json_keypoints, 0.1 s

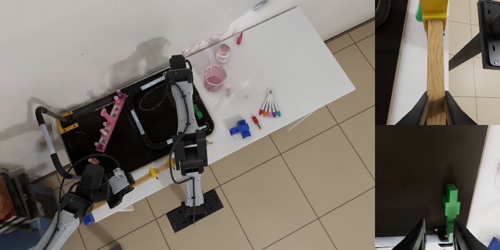R 380 -401 100, 0 -10 -100, 3 -99 10, 30. L 178 -76 113, -10 -66 -75, -98 -5 17, 16. Camera 15 -224 1249, 23 -12 -97, -45 -89 0
{"right": {"points": [379.8, -389.5, 219.8, 379.4, -376.3, 97.9, 381.0, -426.3, 102.9]}, "left": {"points": [190.0, 2.7, 203.1, 160.5, -77.0, 116.5, 196.0, -75.2, 110.3]}}

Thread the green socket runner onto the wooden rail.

{"right": {"points": [387.7, -399.1, 205.3, 377.4, -389.1, 83.6, 378.6, -438.8, 89.7]}, "left": {"points": [190.0, 2.7, 203.3, 168.5, -76.7, 115.3, 188.2, -75.7, 111.8]}}
